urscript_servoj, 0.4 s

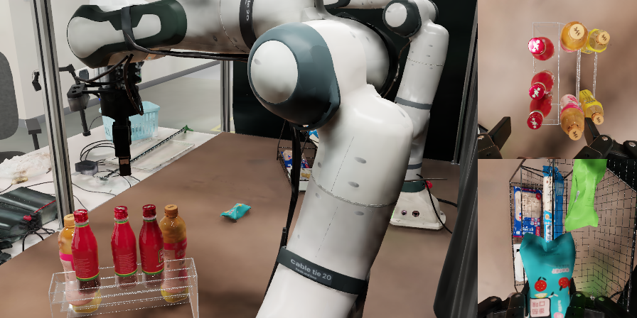R joints -3 -8 -17 -103 -13 84 40, 418 -741 436, -24 -9 -97, -84 -47 25, 42. L joints -6 -12 -15 -112 -2 100 -57, 461 343 414, 0 0 -100, 60 -80 0, 87. Camera -147 1107 777, 39 -85 -34, -91 -42 0
servoj([-0.0482, -0.1348, -0.2957, -1.7891, -0.2203, 1.4658, 0.7032]) # right
rq_move(133) # right
servoj([-0.1038, -0.2129, -0.2664, -1.9505, -0.0403, 1.7417, -0.9911]) # left
rq_move(1) # left

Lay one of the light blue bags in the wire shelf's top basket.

servoj([-0.0828, -0.2169, -0.3217, -1.8766, -0.2977, 1.4996, 0.6636]) # right
rq_move(132) # right
